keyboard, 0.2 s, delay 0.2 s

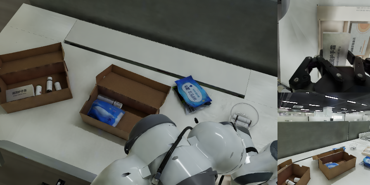R 404 1185 299, 0 100 0, 17 0 99, 62. Camera 1253, 0 86 50, 100 0 0

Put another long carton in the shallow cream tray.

> x39
